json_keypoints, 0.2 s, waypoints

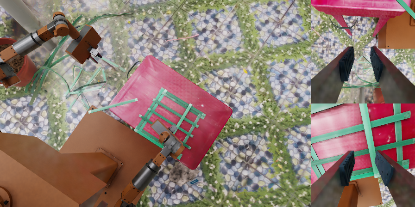R 353 -219 58, 17 -5 -98, -23 -97 1, 35. L 478 288 114, 1 -34 -94, -100 0 -1, 27. Camera 241 -193 1164, 18 10 -98, 53 -85 2
{"right": {"points": [332.2, -213.0, 175.6, 359.2, -191.8, 57.3, 346.5, -245.4, 57.7]}, "left": {"points": [477.6, 329.2, 227.1, 454.5, 288.0, 114.3, 501.9, 288.1, 114.5]}}

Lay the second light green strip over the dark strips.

{"right": {"points": [334.1, -211.9, 177.6, 361.6, -189.8, 59.6, 348.0, -243.0, 59.3]}, "left": {"points": [477.6, 329.3, 227.2, 454.5, 288.2, 114.3, 502.0, 288.2, 114.6]}}
